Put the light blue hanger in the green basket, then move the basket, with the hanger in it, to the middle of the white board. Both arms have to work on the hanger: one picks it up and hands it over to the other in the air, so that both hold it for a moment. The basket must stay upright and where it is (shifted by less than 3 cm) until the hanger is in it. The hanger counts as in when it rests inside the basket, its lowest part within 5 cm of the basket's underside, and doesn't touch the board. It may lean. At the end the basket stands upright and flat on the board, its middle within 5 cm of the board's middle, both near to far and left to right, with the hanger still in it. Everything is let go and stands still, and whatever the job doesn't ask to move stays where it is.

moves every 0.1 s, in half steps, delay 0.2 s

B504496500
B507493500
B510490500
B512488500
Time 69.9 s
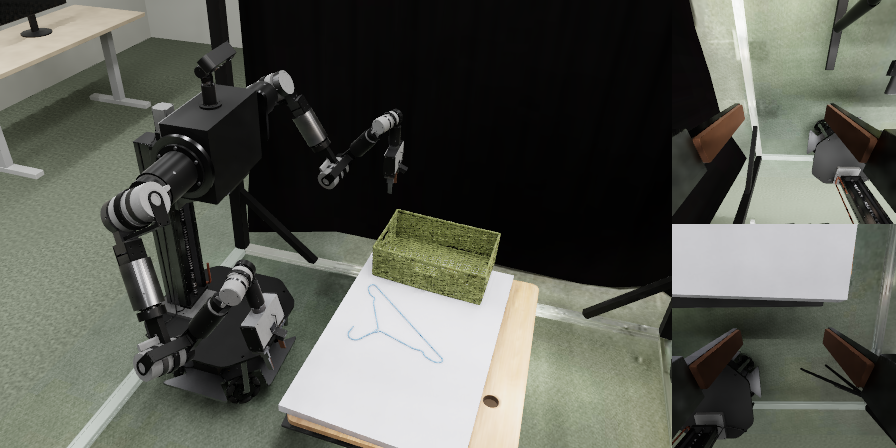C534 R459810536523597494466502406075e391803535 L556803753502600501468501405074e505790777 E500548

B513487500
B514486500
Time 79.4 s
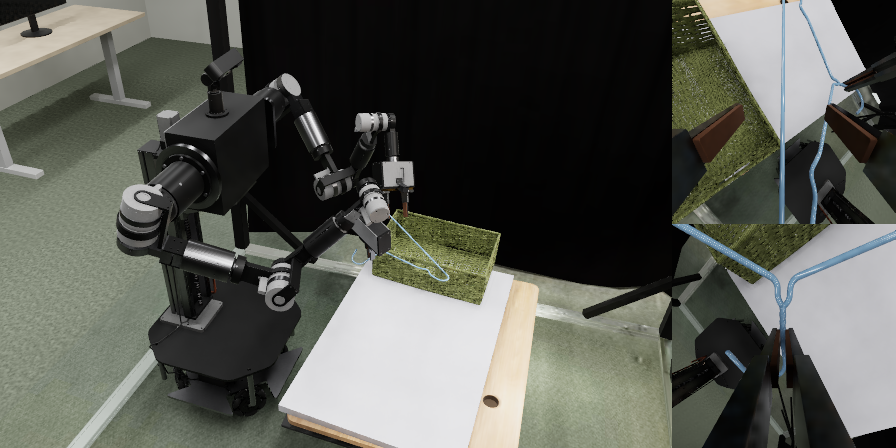C534 R526776606508597525557516420005e463763569 L548762639507583445422471445074e509770712 E500548

L501504496498500501460
L502510493498500501460
L502512495500500500471e526502533
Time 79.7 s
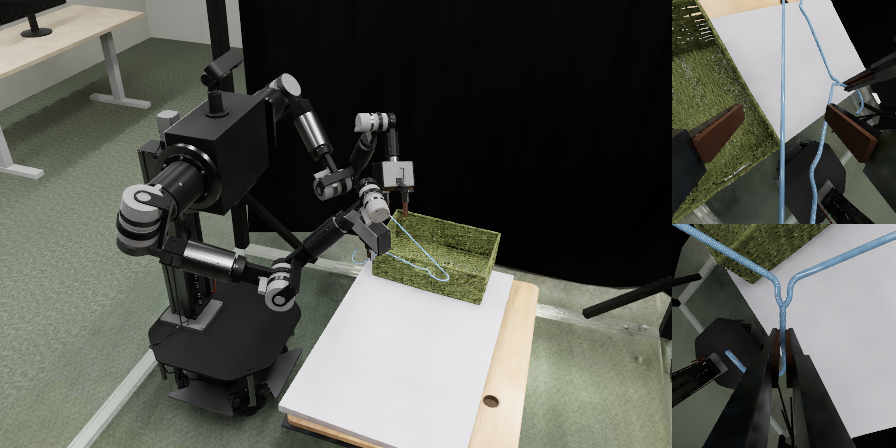C534 R526776606508597525557516420005e463763569 L548762639507583445422470445051e509770712 E500548

L502510495500500500484e538500542
L504508499502500499494
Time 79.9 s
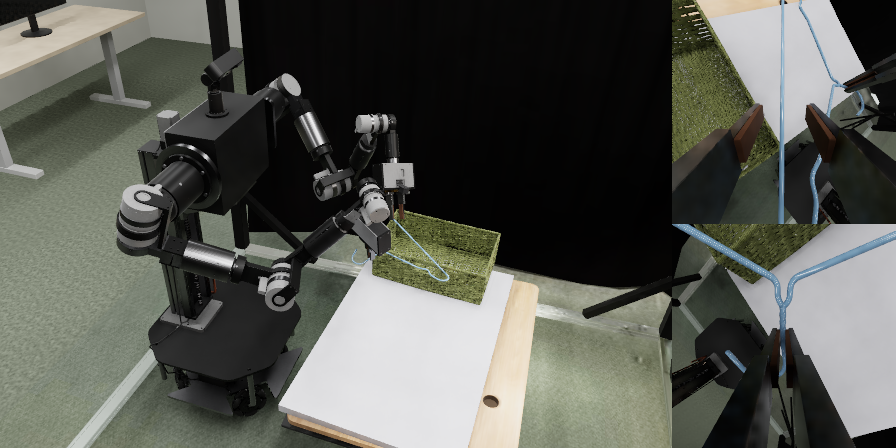C534 R526776606508597525557516420005e463763569 L548764638507583444422470445028e511770715 E500548

L501508496
L501506496e528496533
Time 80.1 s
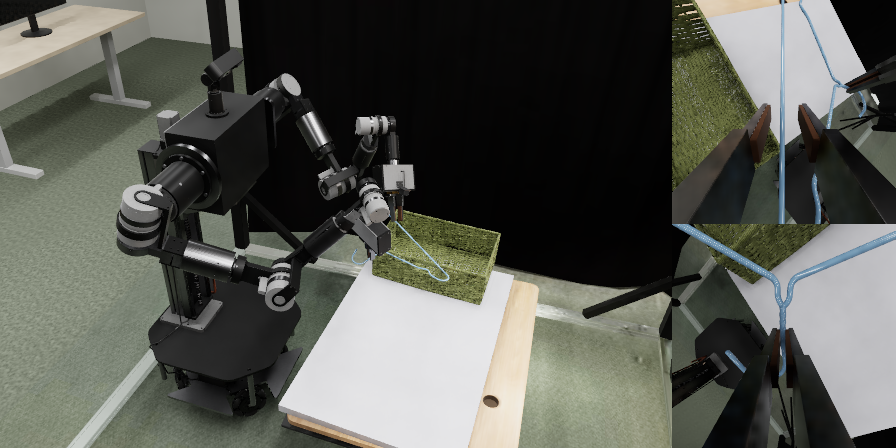C534 R526776606508597525557516420005e463763569 L548765638507583445422470445023e513771718 E500548

L501506496e538492544
L504506501
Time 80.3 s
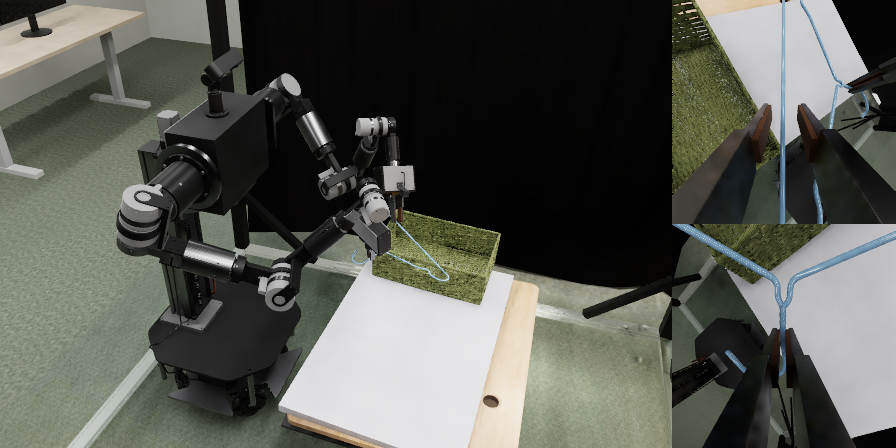C534 R526776606508597525557516420005e463763569 L548765637507583444422470445023e515770720 E500548

L502506499
L501506497e523492530
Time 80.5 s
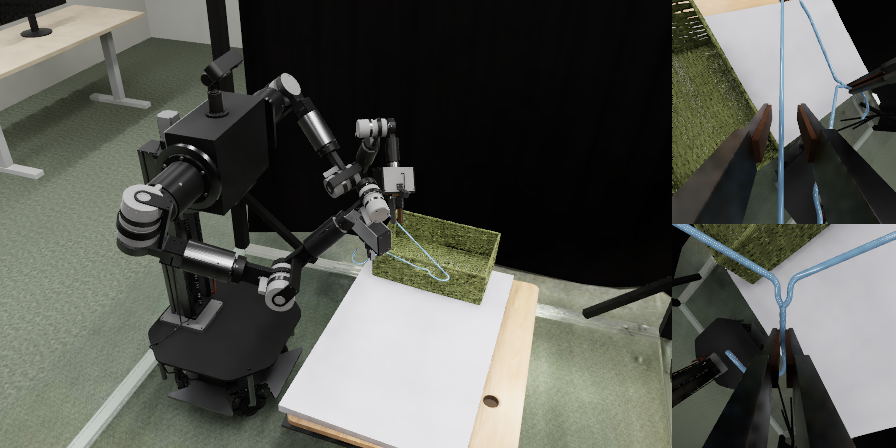C534 R526776606508597525557516420005e463763569 L548766637507583445422470445023e518770723 E500548

L501504497e531488536
L504504501
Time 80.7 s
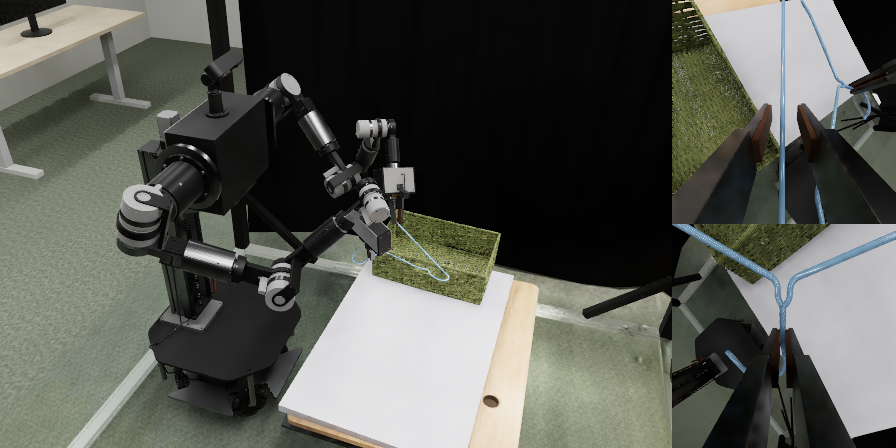C534 R526776606508597525557516420005e463763569 L548766636507583444422470445022e519769725 E500548

L501504497
L499504498e516492522
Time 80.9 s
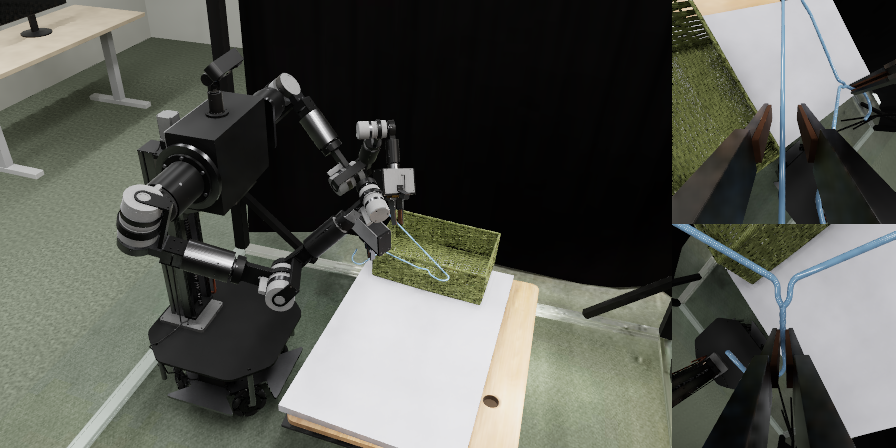C534 R526776606508597525557516420005e463763569 L549767636507583445422470445022e521768728 E500548

L499504498e522490528
L504504501
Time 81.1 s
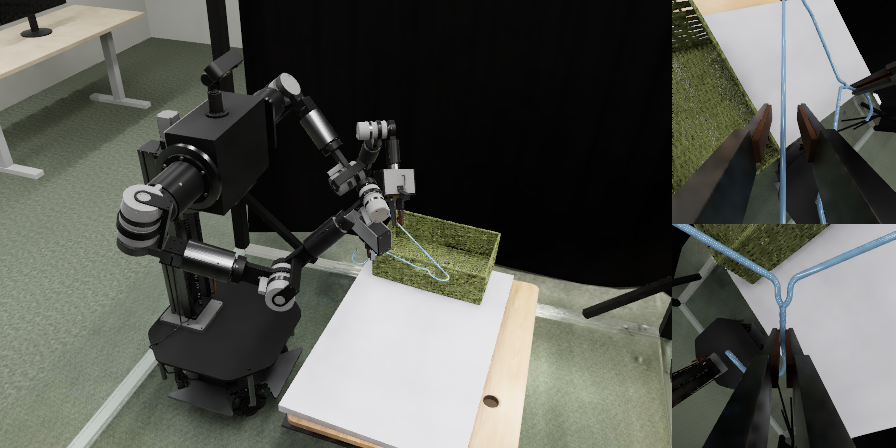C534 R526776606508597525557516420005e463763569 L548767635507583445422470445022e523767729 E500548

L501504497498500501500
L499504498
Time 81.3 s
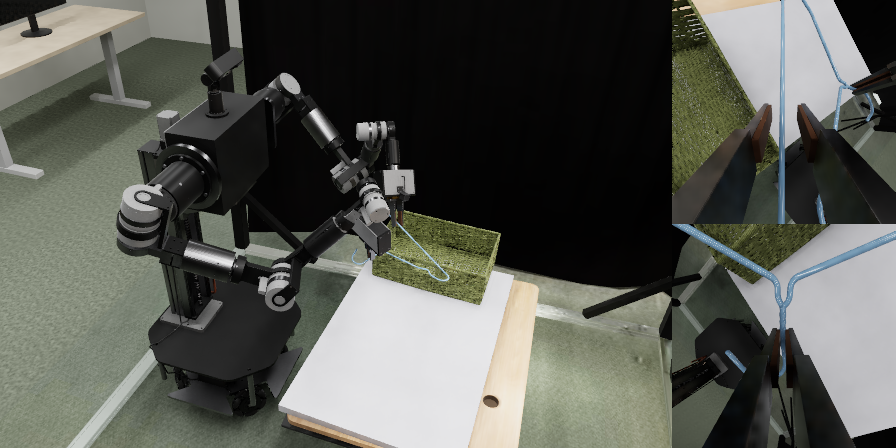C534 R526776606508597525557516420005e463763569 L549768636507583445422470445022e524767731 E500548

L502504499e515490518
L501504497e519486519
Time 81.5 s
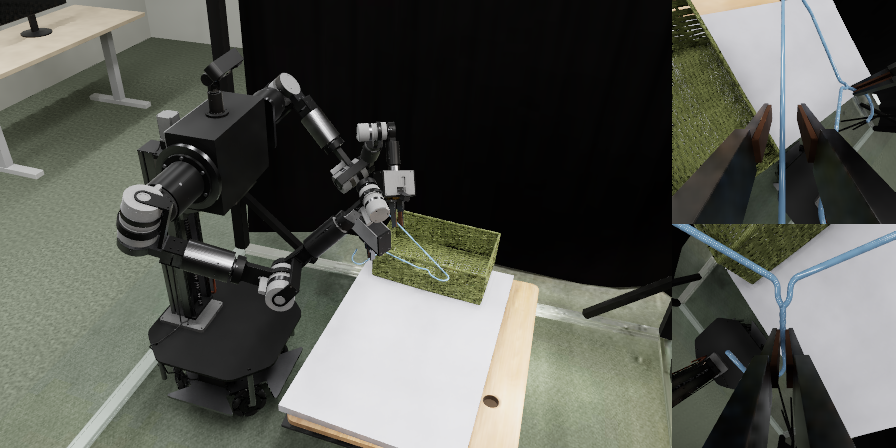C534 R526776606508597525557516420005e463763569 L549768635507583444422470445022e525767732 E500548

L503502501502500499477
L500500500500500500477
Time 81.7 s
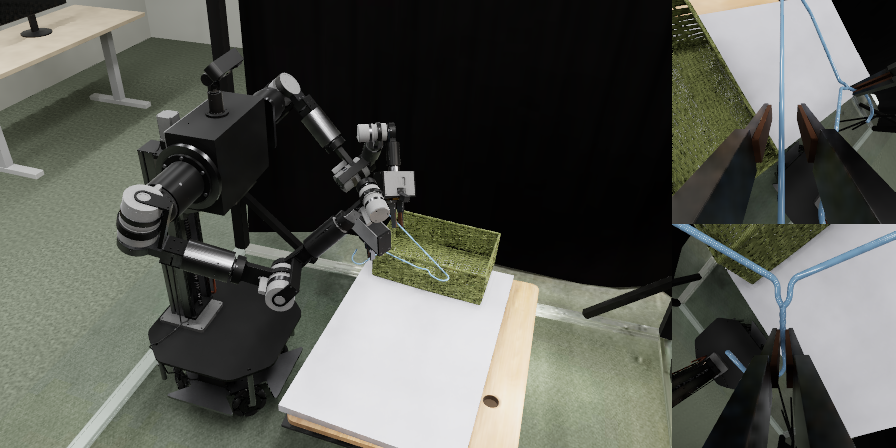C534 R526776606508597525557516420005e463763569 L549768635507583444422470446022e526766733 E500548

hold
hold
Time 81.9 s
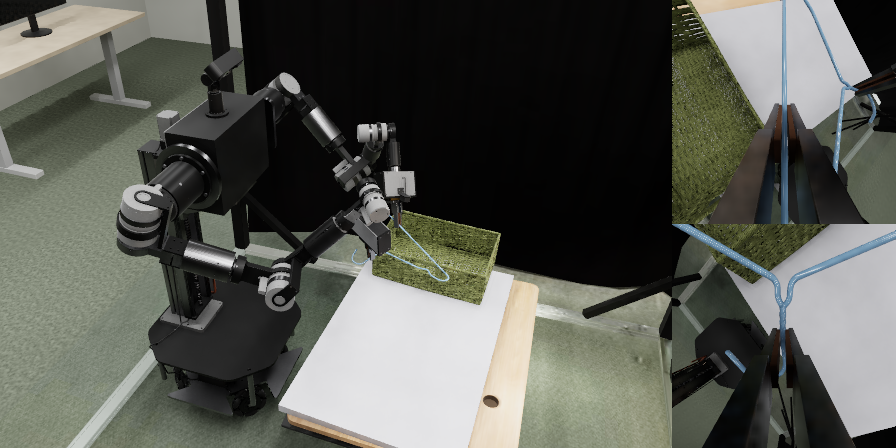C534 R526776606508597525557516420005e463763569 L549768635507583444422470445004e526766734 E500548

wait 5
R500500500500500500515
R500500500500500500515
R500500500500500500505
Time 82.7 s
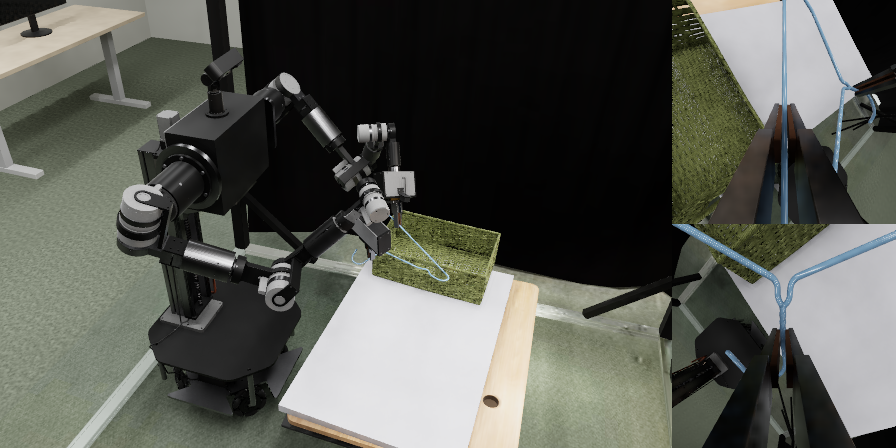C534 R526776606508597525557516420013e463763569 L549768635507583444422470446003e526766734 E500548

hold
hold
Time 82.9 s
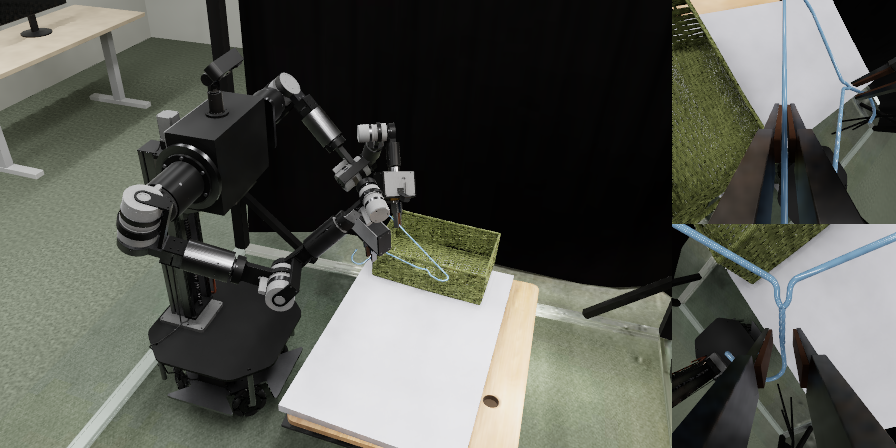C534 R526776606508597525557516420019e463763569 L549768635507583444422470446003e526766734 E500548

hold
R495480485503500497522
R488462472506500494522
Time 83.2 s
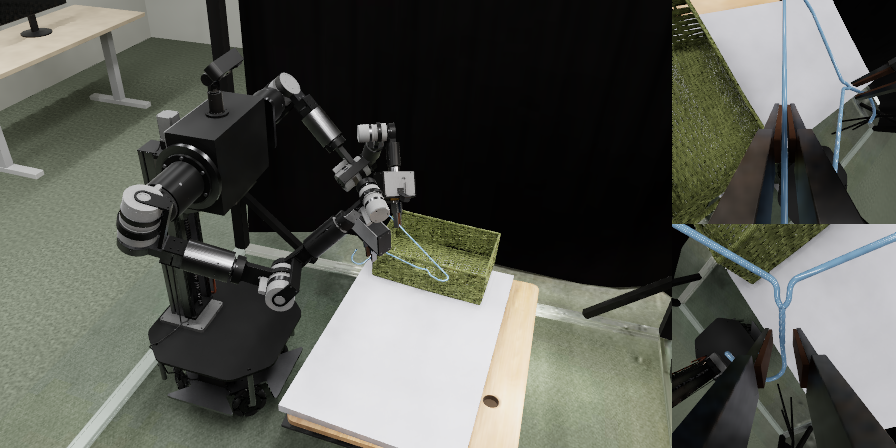C534 R526776606508597525557516420019e463763569 L549768635507583444422470446003e526766734 E500548

R479450450509502490539
R470440432513504487534
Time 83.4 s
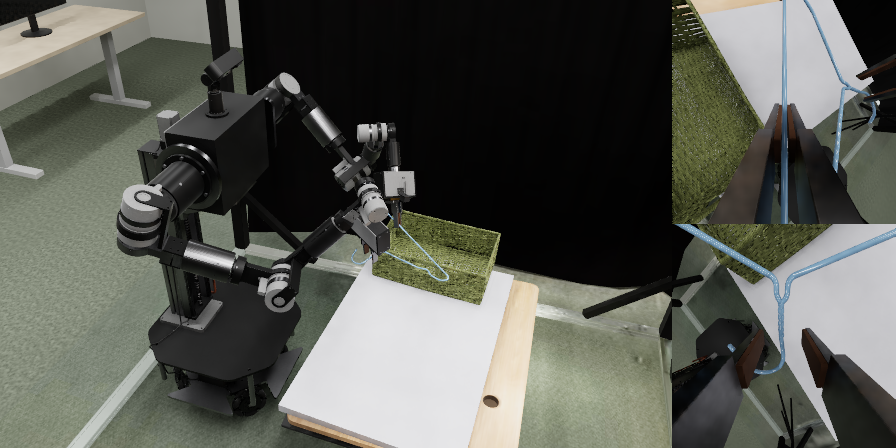C534 R525772603510596527558516420040e464763567 L549768635507583444422470445003e526766734 E500548

R470440424513504487511
R469442422513504487500
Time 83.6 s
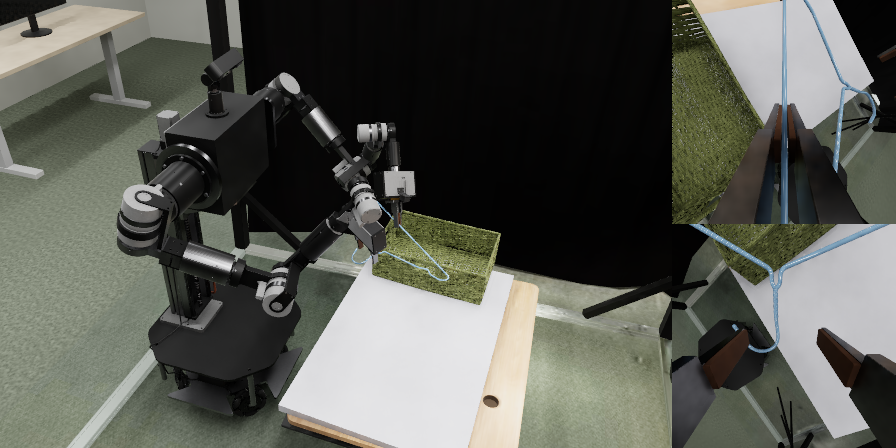C534 R522765596515594532558517420074e463763562 L549768635507583444422470445003e526766734 E500548

R475456439509502490500
R481468451508502493500
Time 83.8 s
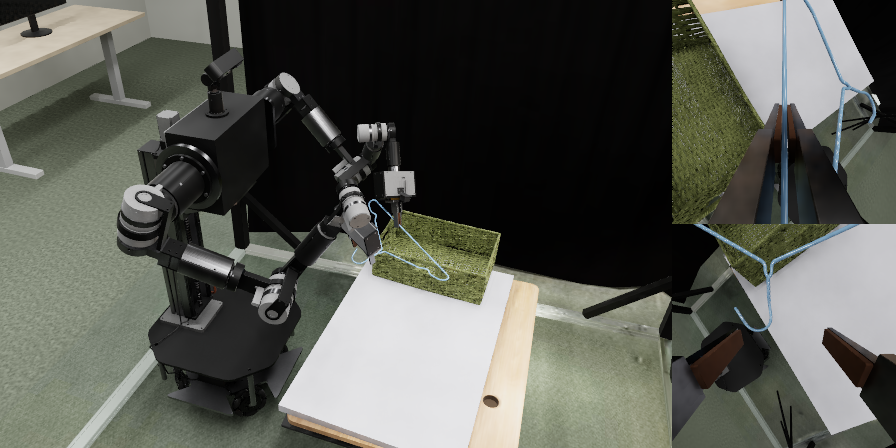C534 R518759588520591536558519420074e463764557 L549768635507583444422470445003e526766734 E500548

R490482476504502494500
R498496494
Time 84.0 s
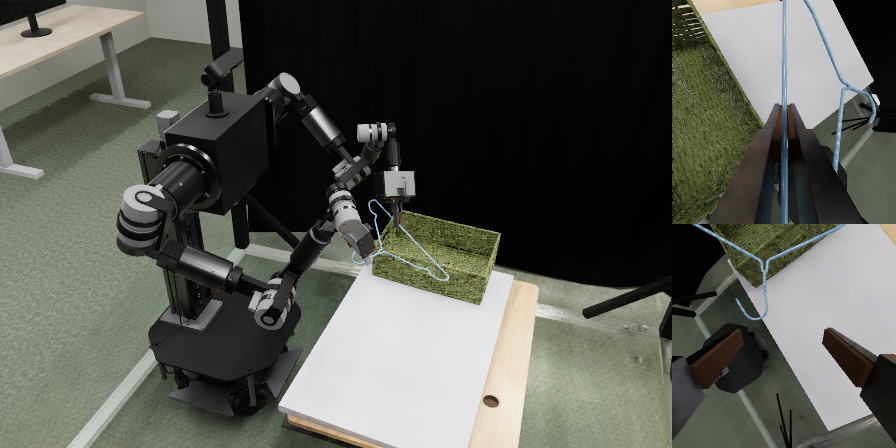C534 R516755582523589539558520421074e463763554 L549768635507583444422470445003e526766734 E500548

hold
hold
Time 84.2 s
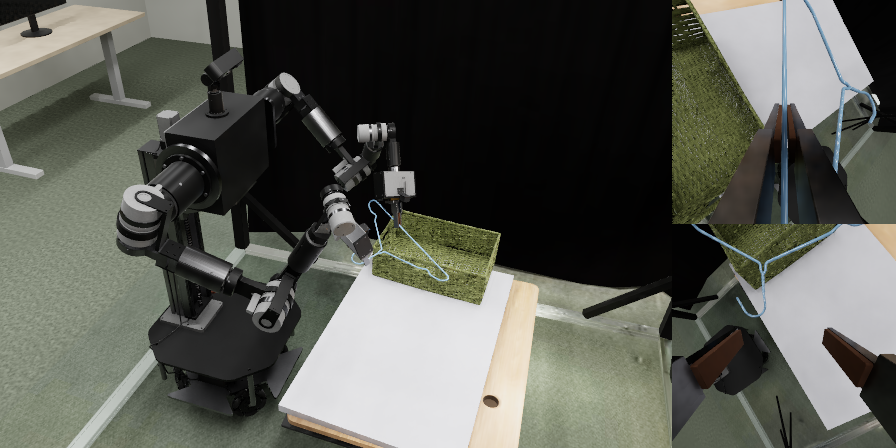C534 R515754581524589539557519420074e462763553 L549768635507583444422470446003e526766734 E500548

hold
L546512548508494497497e517494530
L640534655523484494497e544482599
L693532736531478492497e557468647
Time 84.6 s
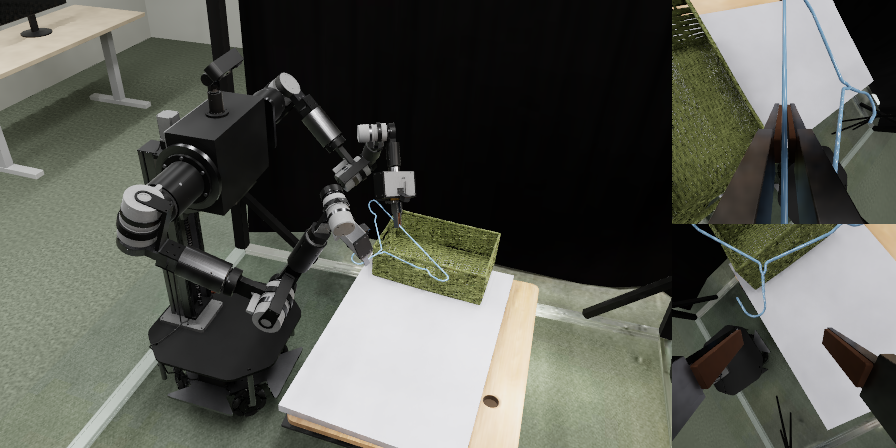C534 R515754581524589539557519420074e462764553 L553770639508584446423472444003e529765739 E500548

L645510700523480492497e540470622
L556500584509490497497e516486552
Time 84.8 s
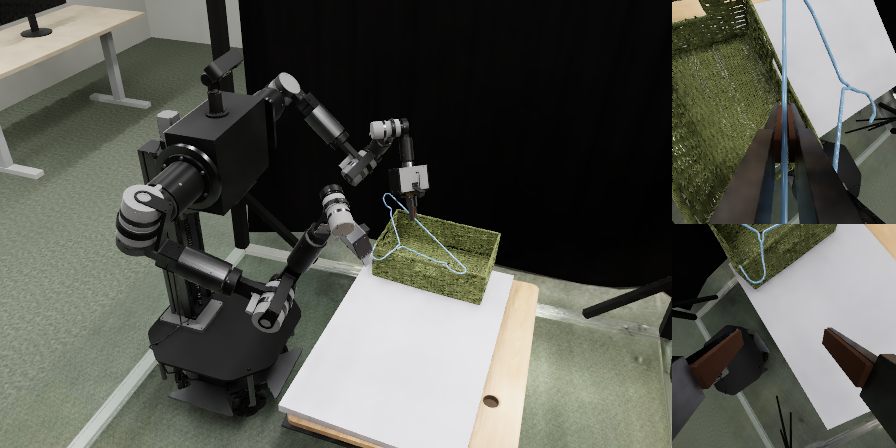C534 R515754581524589539557519420074e462764553 L574774665515589458427482435003e533762751 E500548

L508500512
hold
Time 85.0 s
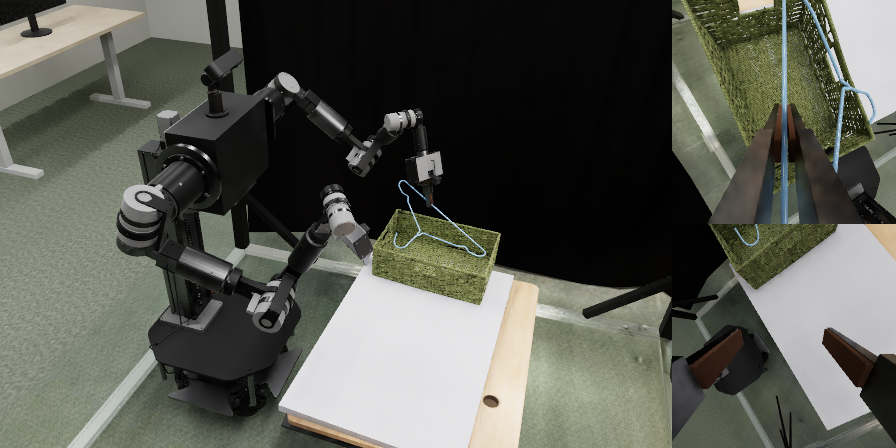C534 R516754582524589539558519421074e463764553 L581774677518591462430485430003e536761759 E500548

hold
hold
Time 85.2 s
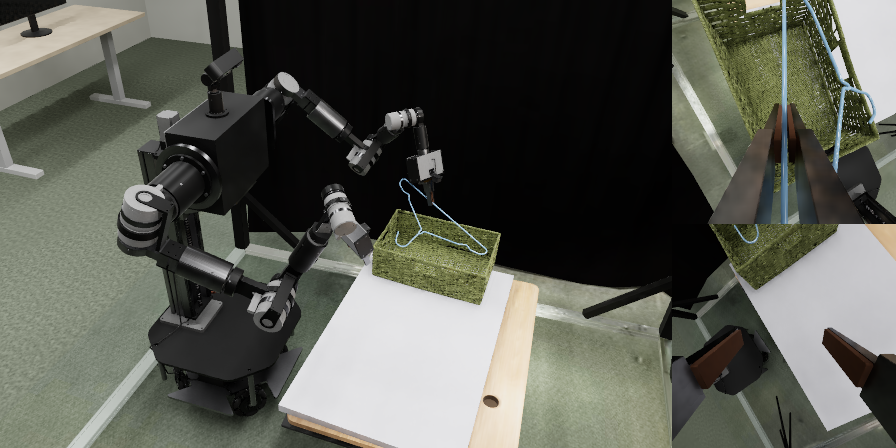C534 R516754582524589539558519421074e463764553 L581774677518591463430485430003e535761760 E500548

L500512500
L500524500
L500528500
L500528500
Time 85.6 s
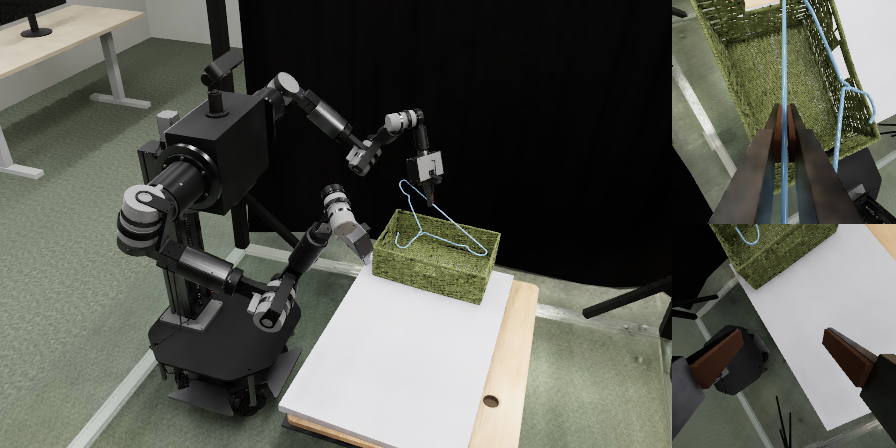C534 R516754582524589539558519421074e463764553 L581776677518591462430485430003e535762760 E500548

L500528500
L501528502
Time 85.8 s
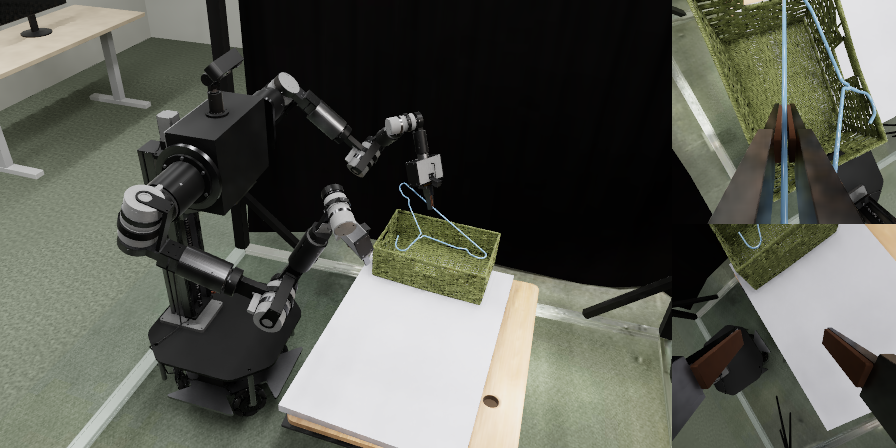C534 R516754582524589539558519421074e463764553 L581779676518591462430485430003e534763761 E500548

L499524503
L498524501
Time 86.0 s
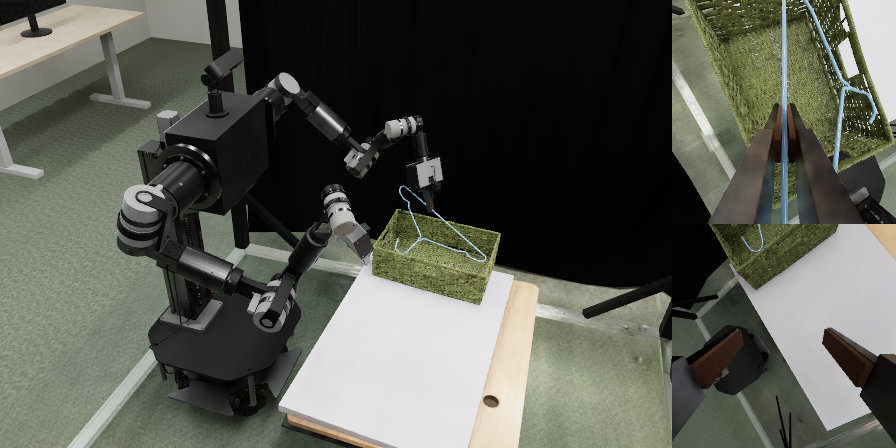C534 R516754582524589539558519421074e463764553 L581782676518591462430485430003e533765762 E500548

L500528500
L500528500
